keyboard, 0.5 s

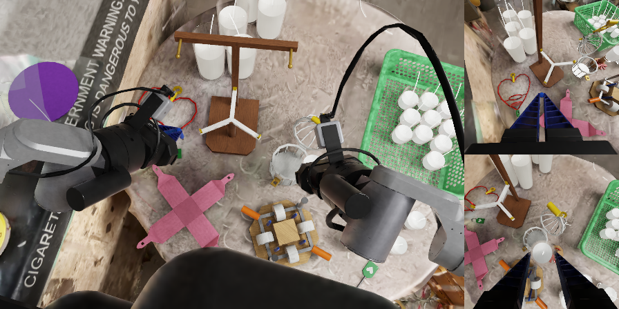R 175 742 229, -12 82 56, 98 0 21, 50. L -116 723 294, 46 71 54, 75 0 -66, 10. Camera 914, 0 95 32, 100 0 0

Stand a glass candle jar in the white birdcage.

R> a32 f41 w32 q9 x11 L> x10
